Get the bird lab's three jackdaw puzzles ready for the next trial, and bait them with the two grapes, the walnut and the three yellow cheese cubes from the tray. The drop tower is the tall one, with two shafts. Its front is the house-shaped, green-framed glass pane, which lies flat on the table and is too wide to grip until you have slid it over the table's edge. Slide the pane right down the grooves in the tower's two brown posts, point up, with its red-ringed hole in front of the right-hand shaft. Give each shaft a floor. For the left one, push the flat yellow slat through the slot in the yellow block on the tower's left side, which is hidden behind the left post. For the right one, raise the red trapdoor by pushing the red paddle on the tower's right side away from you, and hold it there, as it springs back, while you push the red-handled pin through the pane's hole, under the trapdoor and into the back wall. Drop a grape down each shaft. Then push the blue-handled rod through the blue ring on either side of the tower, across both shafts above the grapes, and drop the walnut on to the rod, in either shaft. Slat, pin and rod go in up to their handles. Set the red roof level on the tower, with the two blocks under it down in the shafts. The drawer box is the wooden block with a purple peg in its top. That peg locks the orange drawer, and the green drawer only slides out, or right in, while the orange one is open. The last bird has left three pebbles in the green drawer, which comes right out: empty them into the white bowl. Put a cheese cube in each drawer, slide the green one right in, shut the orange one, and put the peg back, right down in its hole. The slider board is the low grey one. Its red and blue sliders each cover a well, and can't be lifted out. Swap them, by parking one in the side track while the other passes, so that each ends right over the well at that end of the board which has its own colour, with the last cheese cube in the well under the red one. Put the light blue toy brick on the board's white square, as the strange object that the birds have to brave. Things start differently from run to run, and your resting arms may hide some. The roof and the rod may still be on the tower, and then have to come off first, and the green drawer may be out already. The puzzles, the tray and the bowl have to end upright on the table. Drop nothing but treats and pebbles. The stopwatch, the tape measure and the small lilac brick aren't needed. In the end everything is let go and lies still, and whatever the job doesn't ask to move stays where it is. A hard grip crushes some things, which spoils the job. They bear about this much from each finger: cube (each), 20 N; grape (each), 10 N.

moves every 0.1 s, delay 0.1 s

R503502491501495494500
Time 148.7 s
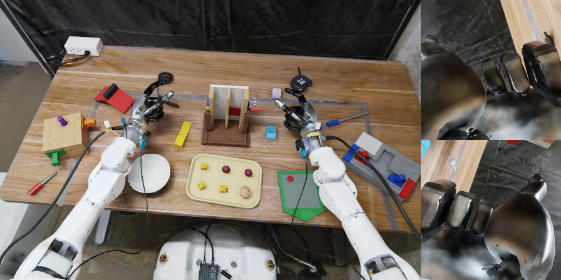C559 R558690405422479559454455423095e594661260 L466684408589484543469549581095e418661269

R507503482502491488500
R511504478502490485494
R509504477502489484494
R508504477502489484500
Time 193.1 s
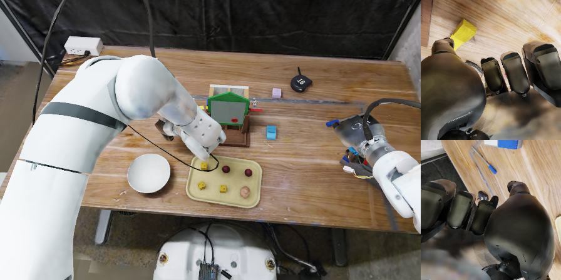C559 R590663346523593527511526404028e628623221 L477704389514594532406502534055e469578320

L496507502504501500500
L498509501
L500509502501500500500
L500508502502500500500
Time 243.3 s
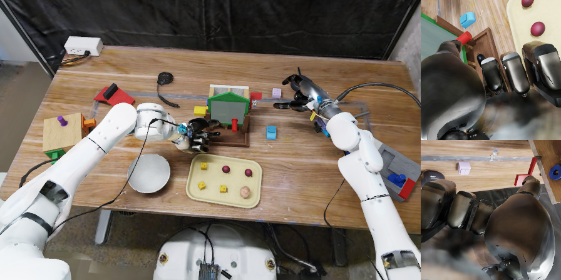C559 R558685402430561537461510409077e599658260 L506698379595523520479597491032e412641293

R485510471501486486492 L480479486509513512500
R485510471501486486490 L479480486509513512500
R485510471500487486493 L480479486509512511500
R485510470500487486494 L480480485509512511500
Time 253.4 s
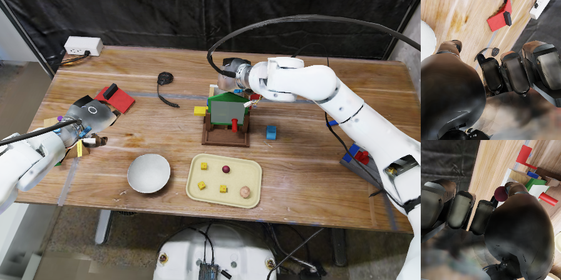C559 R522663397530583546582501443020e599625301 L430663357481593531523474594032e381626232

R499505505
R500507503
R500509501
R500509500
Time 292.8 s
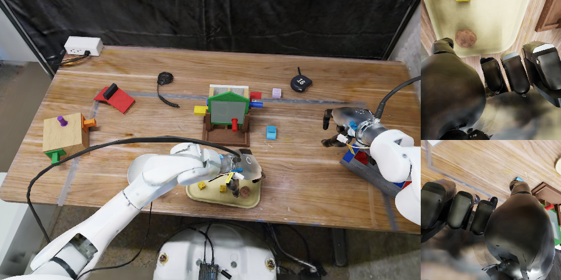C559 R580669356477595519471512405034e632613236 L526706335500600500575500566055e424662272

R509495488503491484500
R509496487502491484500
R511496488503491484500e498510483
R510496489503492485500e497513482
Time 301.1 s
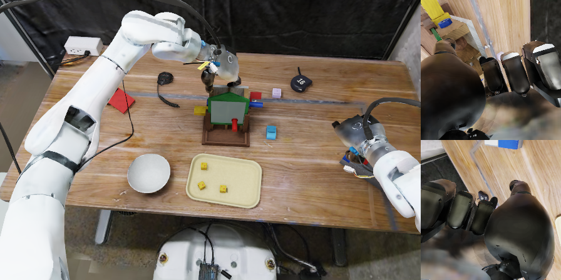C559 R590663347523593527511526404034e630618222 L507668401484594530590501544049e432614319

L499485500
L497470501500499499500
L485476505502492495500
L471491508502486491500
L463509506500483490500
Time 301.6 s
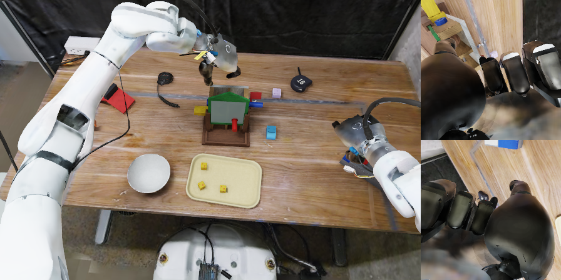C559 R590663347523593527511526404034e630618222 L504660402487595530586495551049e428615317

L465513504500484490500
L468512503500484490500
L467511503500484489500
L468511504500484489500
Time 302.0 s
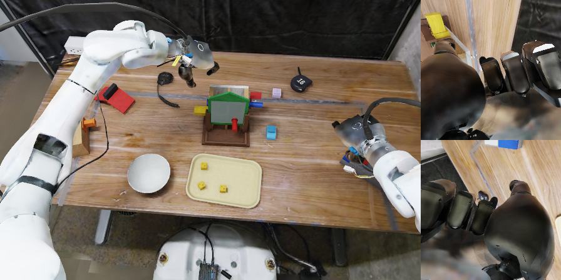C559 R590663347523593527511526404034e630618222 L491664406494596528570484569049e416625308

L467512504500484490500
L468512503499484491500
L467511503499483491500e492523474
L467510504499483490500e495523475
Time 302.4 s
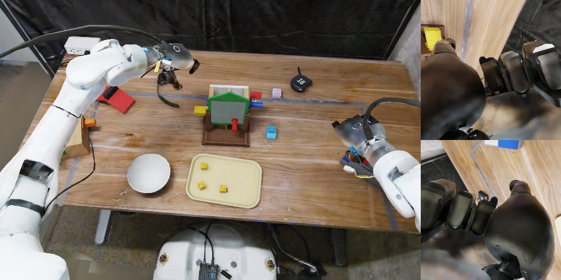C559 R590663347523593527511526404034e630618222 L476668409502596526547476585049e409634297

L468511503499483490500
L468511504499483491500
L468510504499483491500
L468510504499482492500
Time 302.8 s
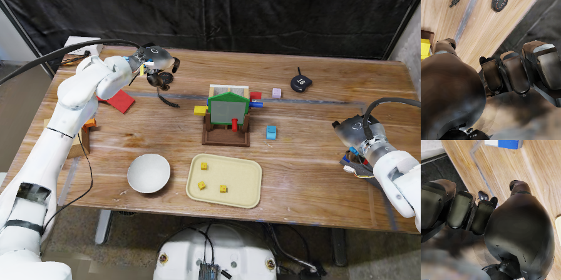C559 R590663347523593527511526404034e630618222 L465672412508596526524473593049e408641290

L469510504499483492500
L471510503499483492500
L469510504499482492500
L470509504499483492500
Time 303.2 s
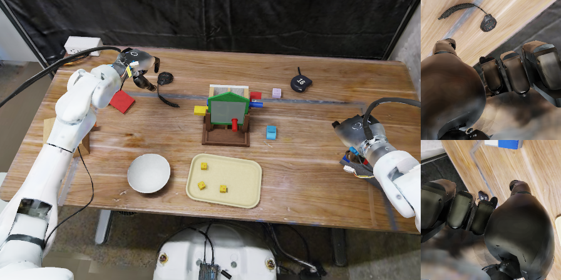C559 R590663347523593527511526404034e630618222 L452676415512596527496473596049e408646284

L470509504498483492500
L470509505498482493500
L470510505498482493500
L470510505498482493500
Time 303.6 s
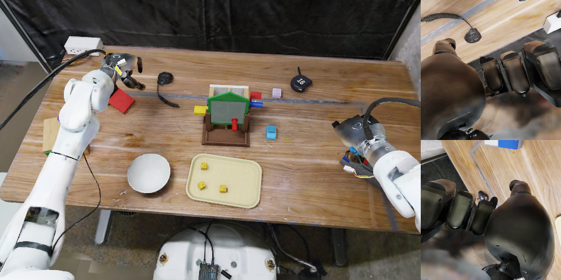C559 R590663347523593527511526404034e630618222 L440679418515595528470477593049e411650281

L469510505498482493500
L470509505498482493500
L470509505497482493500
L470507507497482493500
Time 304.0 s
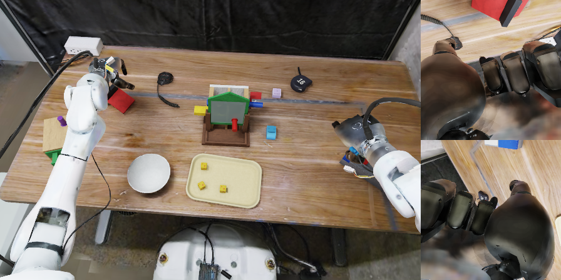C559 R590663347523593527511526404034e630618222 L428684420516594529445484582049e416653283

L470506507498482494500
L470506507498482494500
L471507507498482494500
L472506507498483495500
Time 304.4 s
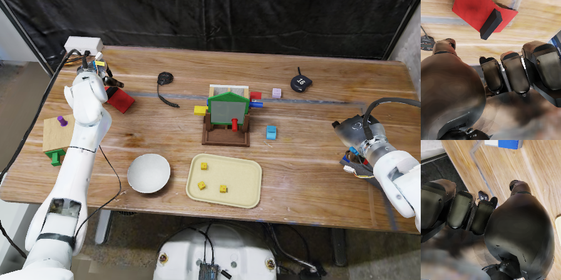C559 R590663347523593527511526404034e630618222 L416688423516594529425493565049e422652288

L477504507498486496500
L481502506499488496500
L489499505500493498500
L495504503500497499500
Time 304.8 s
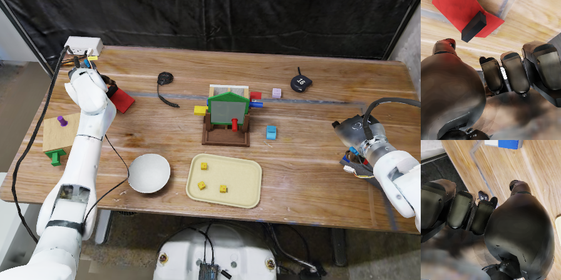C559 R590663347523593527511526404034e630618222 L407690425516594530414498550049e426649294

L497508503
L498510502500498499500
L498507502
L499506502500499499500
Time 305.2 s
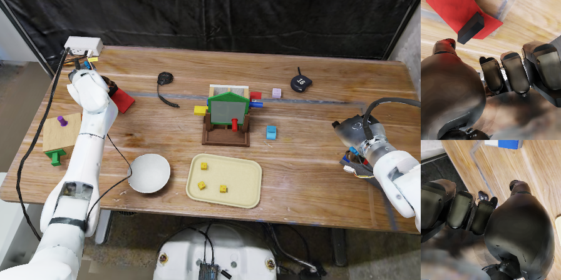C559 R590663347523593527511526404034e630618222 L406693426515594530412499548049e428649295

L498506502499499499500
L498506502500498499500
L499504503
L500502501
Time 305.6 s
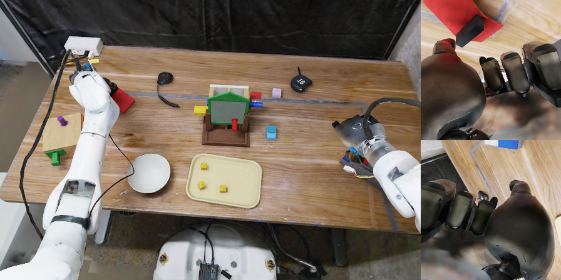C559 R590663347523593527511526404034e630618222 L406696427515594530411499546049e429648296

hold
L499498501
hold
hold
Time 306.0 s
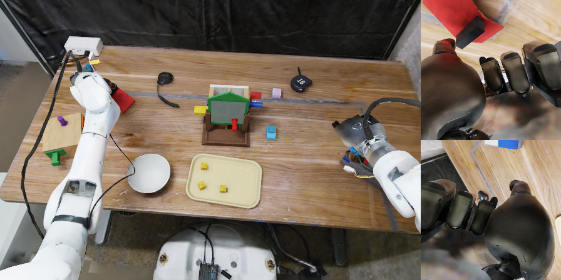C559 R590663347523593527511526404034e630618222 L405696427515594530411500546049e430648297

hold
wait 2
L501509501
L501517502
L502518501
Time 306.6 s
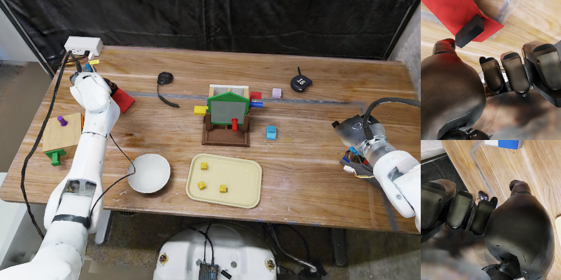C559 R590663347523593527511526404034e630618222 L405698428515594531411499546049e430648297

L502514501
L501511502
L502510502
L501509501
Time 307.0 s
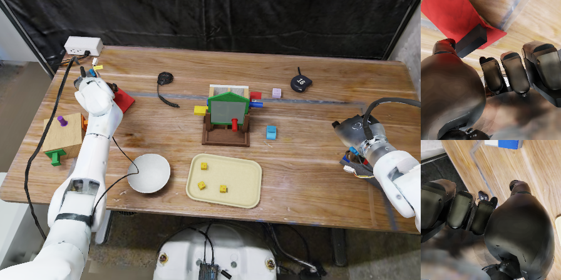C559 R590663347523593527511526404034e630618222 L406703428515594531411500546049e431648298

L501507501499501500500
L501505501
L501505501
L501506501
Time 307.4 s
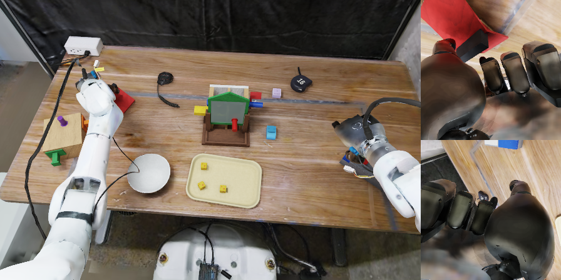C559 R590663347523593527511526404034e630618222 L406706429516594530412500547049e432647298

L502506500
L501503500500500500460
L501500501501500500460
L501500501500500500478
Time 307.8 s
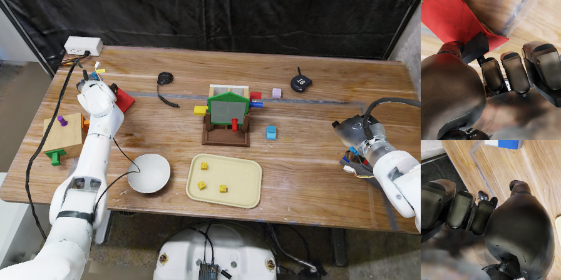C559 R590663347523593527511526404034e630618222 L406707429516594530412500547019e432647299

L501501500500500500489
L501500500500500500489
L501500500500500500489
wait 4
L500487500
L500473500
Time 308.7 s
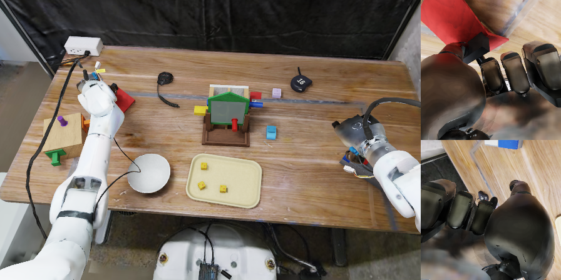C559 R590663347523593527511526404035e630618222 L407707429516594529411501546014e432647298

L502469497501507500490
L505473493500513500490
L506490486499516500490
L507499484500517500490
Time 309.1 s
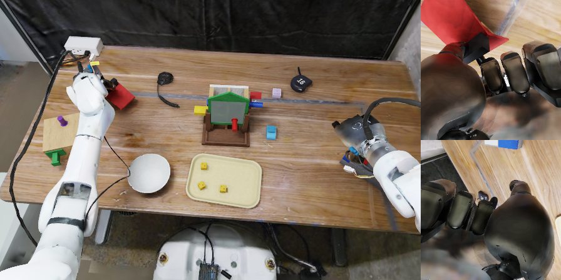C559 R590663347523593527511526404035e630618222 L409698426521594526418502557014e426649294

L507503481499517500490
L506503481499517500490
L506500481500518500490
L506500480500518501490
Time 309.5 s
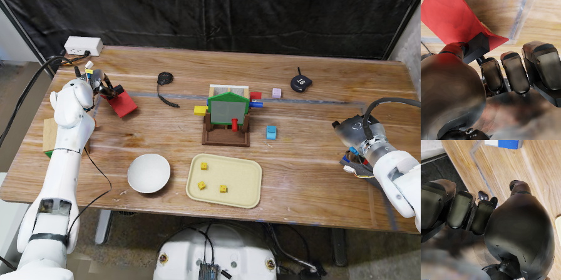C559 R590663347523593527511526404035e630618222 L414698419528594519435504576014e417651286

L505500478500517501490
L507499478500517500490
L507498477500518500490
L506497477501518501490
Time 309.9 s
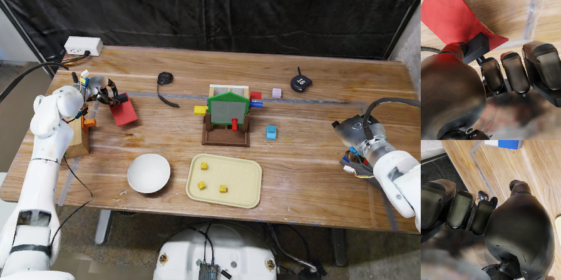C559 R590663347523593527511526404035e630618222 L420698410533594510461504592014e408649279

L504498476501517501490
L506498475501517501490
L506497474501517501490
L506497474501517501490
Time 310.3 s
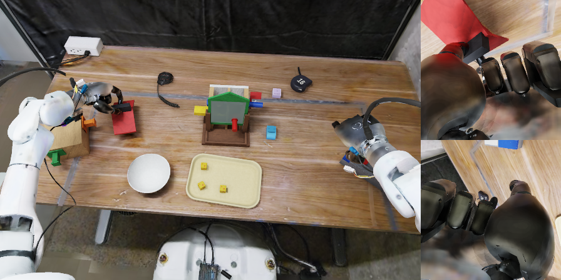C559 R590663347523593527511526404035e630618222 L424697399534594503486502599014e402646277

L504504476501516501490
L503510480501514500490
L502508487501508500490
L500508496
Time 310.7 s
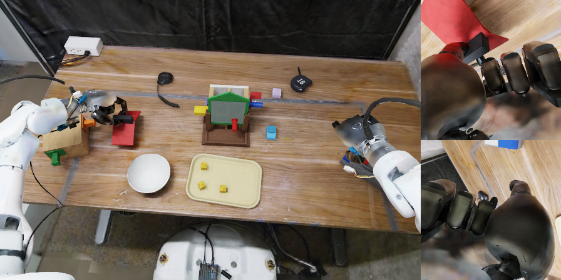C559 R590663347523593527511526404035e630618222 L426699391534594498504501600014e400643277

L499510500
L499512499
L500509500
L500506502
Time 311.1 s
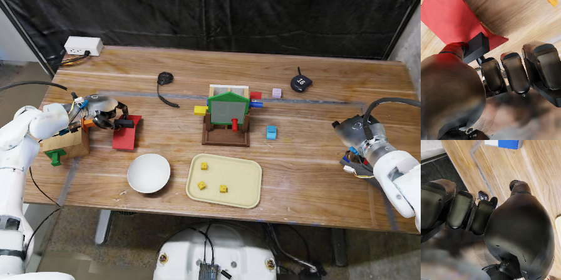C559 R590663347523593527511526404035e630618222 L426704390533594498506500600014e400644277

L500506502
L500503501
L500503501
L499504502
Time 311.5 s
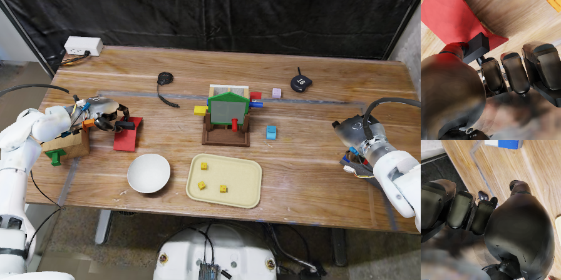C559 R590663347523593527511526404035e630618222 L426706390533594498505500600014e400644277

L499504501
hold
hold
hold
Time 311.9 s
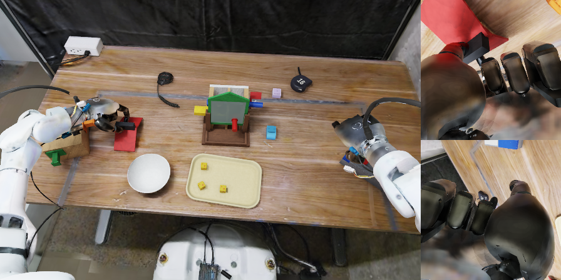C559 R590663347523593527511526404035e630618222 L426707390534594498506500600014e401644278

hold
L500500500500501500536
L500500500500501500536
L500500501500500500523
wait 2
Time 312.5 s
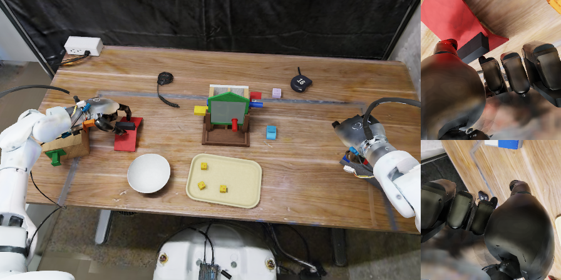C559 R590663347523593527511526404035e630618222 L426707390534594498506500600044e401643278

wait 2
L498486500
L495473500
L494471501500500507500
L497477500500500514500
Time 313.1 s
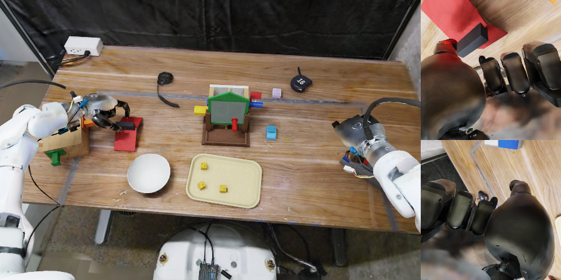C559 R590663347523593527511526404035e630618222 L425701391532595498506500600044e400643277

L505483499501501517500
L506489499501501518500
L507492498501501518500
L508494498500501517500
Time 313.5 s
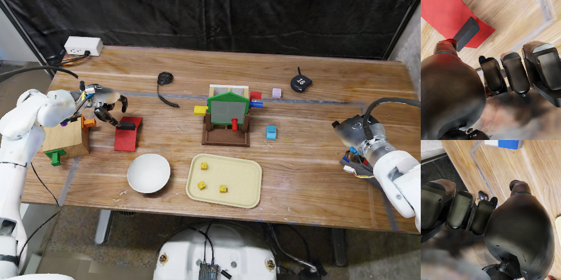C559 R590663347523593527511526404035e630618222 L425695391509600499505500600044e398643274

L509495498500501517500
L509495498500501518500
L510494499501501517500
L510495500501501517500
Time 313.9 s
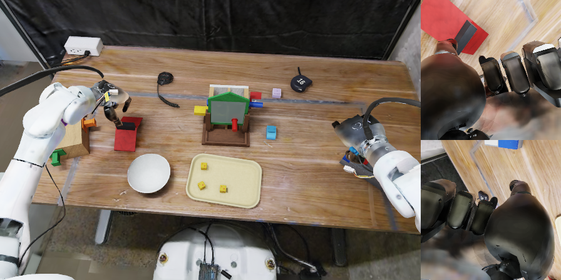C559 R590663347523593527511526404035e630618222 L426694391482598501505500600044e399644274

L510497499500501517500
L511497499500501517500
L511498500500501517500
L511499500500501517500
